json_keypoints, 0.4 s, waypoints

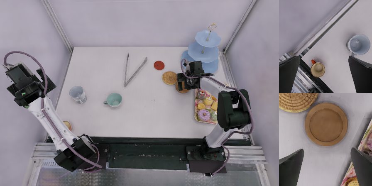R 381 -238 62, 53 9 -84, 17 -99 0, 82. L 198 497 302, 53 57 -63, 73 -69 -1, 86. Camera -178 14 941, 50 3 -86, 3 -100 -2
{"right": {"points": [317.0, -249.2, 162.8, 372.4, -188.1, 61.9, 389.2, -288.3, 61.6]}, "left": {"points": [134.3, 429.0, 377.4, 236.5, 460.9, 301.7, 159.4, 533.6, 302.4]}}

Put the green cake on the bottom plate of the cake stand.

{"right": {"points": [249.8, -259.1, 251.4, 331.0, -249.7, 153.4, 300.8, -330.9, 159.1]}, "left": {"points": [134.4, 429.1, 377.3, 236.6, 461.0, 301.4, 159.3, 533.8, 302.2]}}
